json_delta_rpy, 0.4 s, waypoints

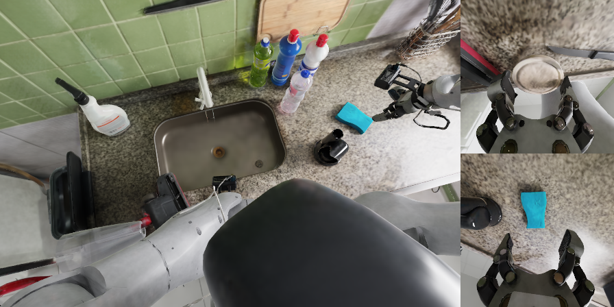R 207 -575 273, 34 9 -94, 25 -97 0, 98. L 191 13 202, 0 1 -100, -50 -86 -1, 92. Camera 191 17 956, 23 -15 -96, -56 -83 0

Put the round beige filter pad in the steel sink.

{"right": {"position": {"x": -0.1, "y": 0.0, "z": -0.1}, "rotation": {"roll": 0.0, "pitch": -0.1, "yaw": 0.0}}, "left": {"position": {"x": 157.9, "y": -19.4, "z": 1.4}, "rotation": {"roll": -0.4, "pitch": -0.1, "yaw": 10.4}, "grip": 0.62}}
